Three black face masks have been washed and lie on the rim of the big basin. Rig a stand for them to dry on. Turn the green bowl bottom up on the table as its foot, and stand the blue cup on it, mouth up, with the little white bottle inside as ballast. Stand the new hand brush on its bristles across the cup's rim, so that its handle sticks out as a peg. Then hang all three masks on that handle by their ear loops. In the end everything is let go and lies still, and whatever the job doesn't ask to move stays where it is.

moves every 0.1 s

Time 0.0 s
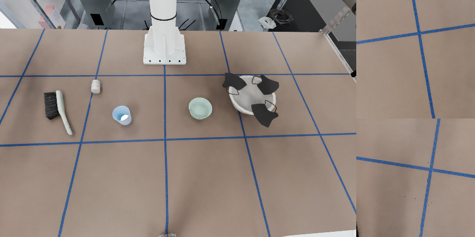C566 R298624321498600494402497479087 L702620355494600496401495512087

L488502499500500500460
L477504497500500501460
L452508494501501502460
L432512491501502503490
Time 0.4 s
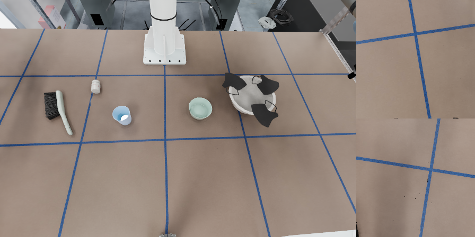C566 R298624321498600494402497479087 L697621355494600496401494512065

L412515489502502504467
L399517488502502504481
L391518487502502505492
L386519487502502505492
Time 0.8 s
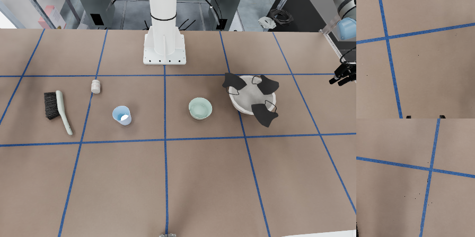C566 R298624321498600494402497479087 L675625352491600498401491513040

L384519486501503505500
L383519486502503505500
L383519486501503505500
L382519486502502505500
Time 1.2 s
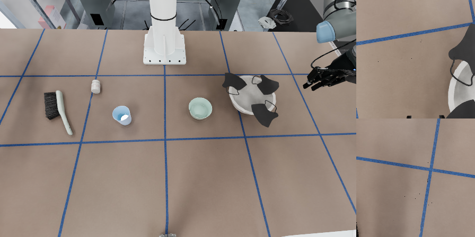C566 R298624321498600494402497479087 L647630348487599499402487515039

L382519486502502505500
L382519487502502505500
L382519487502502505500
L382519487502503505500
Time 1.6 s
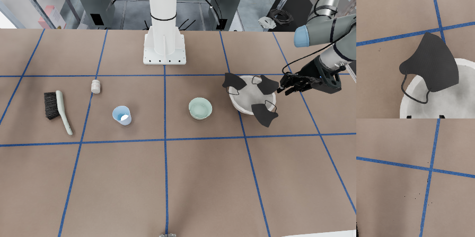C566 R298624321498600494402497479087 L619634344483598501403483516039

L382519487501503505500
L383520486502502505500
L384520486502502505500
L384520486502502505500
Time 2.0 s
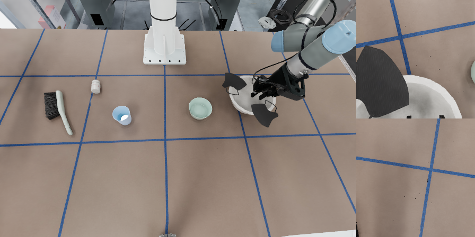C566 R298624321498600494402497479087 L591639341479598503404479518039

L388519487502502505500
L393518488502502504500
L410515490501502504500
L426512492501502503500
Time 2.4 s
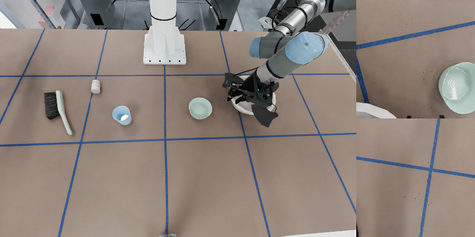C566 R298624321498600494402497479087 L566643338475597505405475519039

L450508495
L468505497
L482503498
L491501499
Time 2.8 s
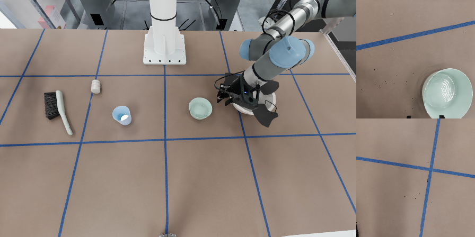C566 R298624321498600494402497479087 L557645337474596506406473520039

L495501499
L497500500
hold
hold
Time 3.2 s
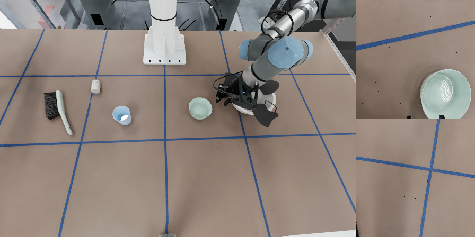C566 R298624321498600494402497479087 L556645337474596506406473520039

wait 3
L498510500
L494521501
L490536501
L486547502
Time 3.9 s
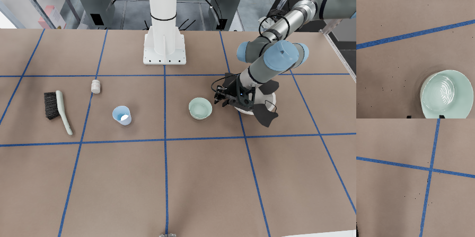C566 R298624321498600494402497479087 L555649337474596506406473520039

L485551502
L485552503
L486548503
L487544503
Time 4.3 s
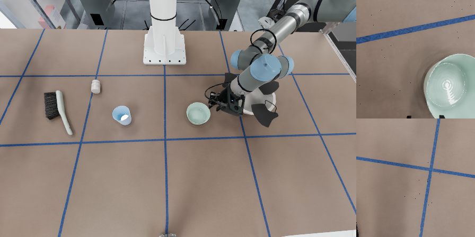C566 R298624321498600494402497479087 L551660337474596506406473520039

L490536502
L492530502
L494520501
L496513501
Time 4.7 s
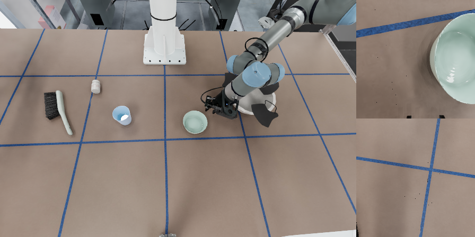C566 R298624321498600494402497479087 L549669338474596506406473520039

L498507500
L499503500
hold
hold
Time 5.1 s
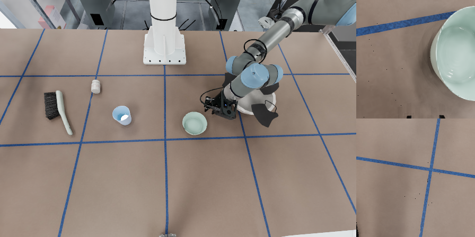C566 R298624321498600494402497479087 L548670338474596506406473520039

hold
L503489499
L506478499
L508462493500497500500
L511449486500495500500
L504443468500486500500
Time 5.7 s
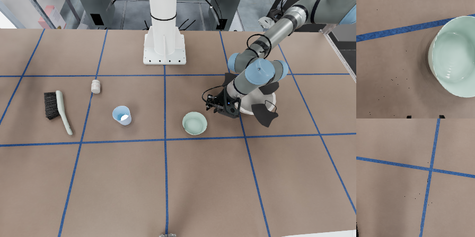C566 R298624321498600494402497479087 L549665337474596505406473519039

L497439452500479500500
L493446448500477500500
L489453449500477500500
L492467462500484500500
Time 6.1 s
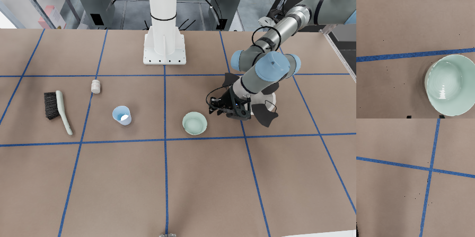C566 R298624321498600494402497479087 L548650325473596501404473502039

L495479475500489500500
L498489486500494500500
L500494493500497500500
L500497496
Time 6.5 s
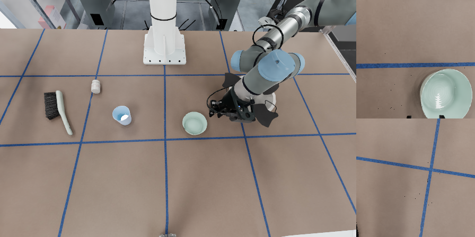C566 R298624321498600494402497479087 L547647321473596499404473495039

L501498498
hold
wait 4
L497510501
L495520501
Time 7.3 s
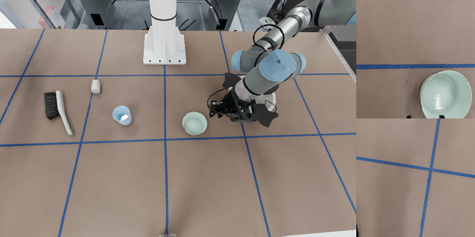C566 R298624321498600494402497479087 L548646320474596499404473495039

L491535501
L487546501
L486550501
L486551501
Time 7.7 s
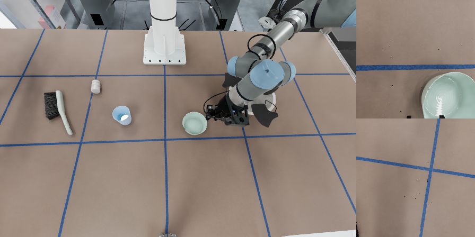C566 R298624321498600494402497479087 L545656320474596499404473495039

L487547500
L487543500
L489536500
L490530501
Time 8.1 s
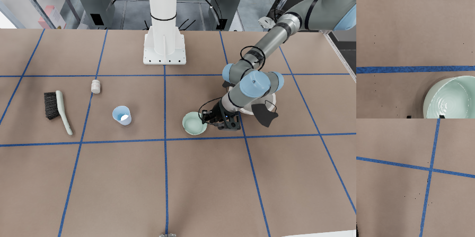C566 R298624321498600494402497479087 L543666320474596499404473495039

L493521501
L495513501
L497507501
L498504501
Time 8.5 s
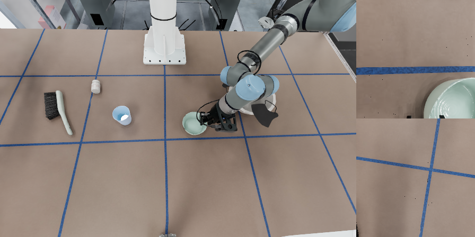C566 R298624321498600494402497479087 L542670320474596499404473495039

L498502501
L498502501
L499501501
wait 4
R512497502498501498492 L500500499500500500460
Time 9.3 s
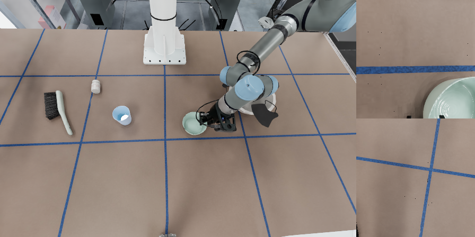C566 R298624321498600494402497479087 L541670320473596499404473495039

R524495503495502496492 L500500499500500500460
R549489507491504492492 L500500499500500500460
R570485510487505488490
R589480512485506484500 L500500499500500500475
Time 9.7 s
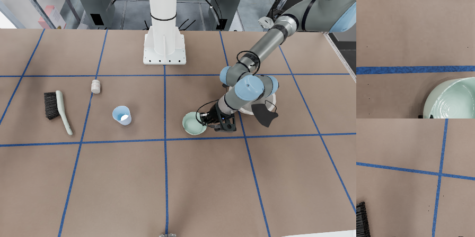C566 R308622322503599487402501482079 L541670320473596499404473495008

R602477515484507481500 L500500499500500500489
R610475516485508477500 L500487500500500500493
R615474518486508474500 L500474500500500500493
R617473519489507471500 L483460503500501504493
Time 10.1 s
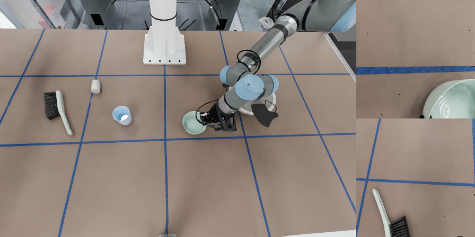C566 R333616325519595474402516487077 L541668320473596499404473495006

R618472520492506468500 L468450506500502509493
R618472520496505466500 L442447511501503515493
R618472520499503464500 L420446515501504521493
R618472521504502462500 L402445517501506526493
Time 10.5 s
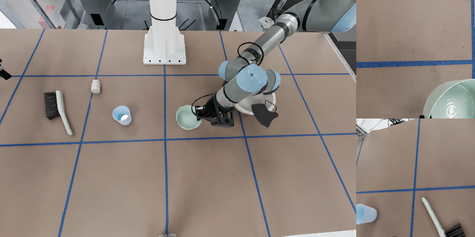C566 R362610329542584467410541490077 L529656322463593500407463497006

R618472520508500461500 L393446520501507528493
R617472521513498460500 L388448522501507529493
R617472521516497460500 L387448522501507529493
R612473521518495462500 L386448522501507530493
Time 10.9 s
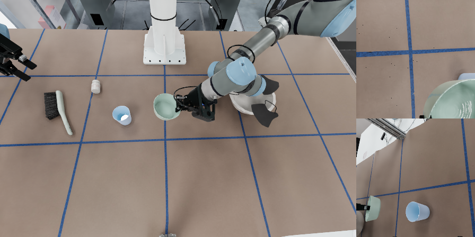C566 R390603333568568474428569494077 L503644326442582502418442502006

R608474520519494464500 L385448522502507530493
R590478518517494470500 L389450522502507529493
R574482514515495475500 L393451522502507528493
R550488510510497483500 L410458519501506524493
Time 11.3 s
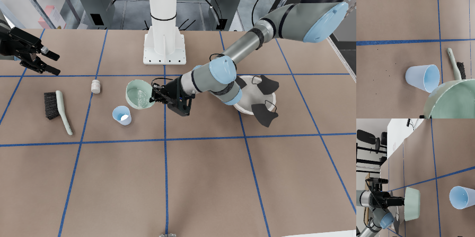C566 R413597337585551486449586502077 L476632330425565507435424505006

R531493506507498490500 L426465516501505520493
R517496504504499495500 L450476511501503513493
R508498502502499497500 L469486508501502508493
R504499501 L483492505500501504493
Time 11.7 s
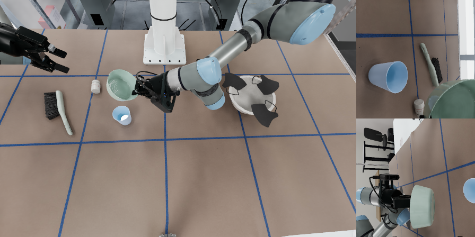C566 R418596339588546489455589506077 L462625333417555510445417506006

L491496503
L495498502
L497499502
L498500501
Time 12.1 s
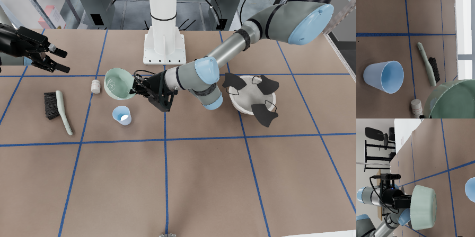C566 R419596339589545490455589506077 L460624333417554510446416507006

hold
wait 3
R510506498
R521512497499500499500
R536519495499500498500
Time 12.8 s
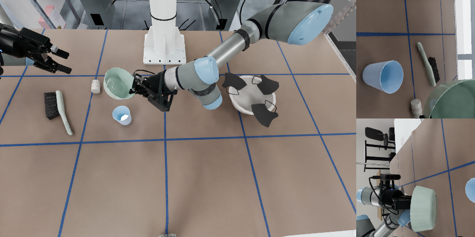C566 R421597338589545489455589506077 L460624334416554510446416507006

R548525494499500496500
R553526493499500497500
R554527494499500497500
R551524494
